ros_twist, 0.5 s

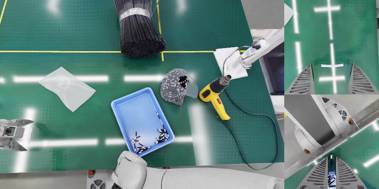R 366 -16 17, 0 0 -100, 56 83 0, 21. L 502 467 27, 0 -7 -100, -100 5 0, 119. Camera 423 -32 834, 32 -6 -95, -4 -100 5

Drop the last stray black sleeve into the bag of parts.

right_twist: {linear: {x: -0.001, y: 0.001, z: -0.002}, angular: {x: 0.00, y: 0.00, z: 0.00}}
right_gripper: {position: 0.021}
left_twist: {linear: {x: 0.000, y: 0.000, z: 0.000}, angular: {x: 0.00, y: 0.00, z: 0.00}}
left_gripper: {position: 0.120}
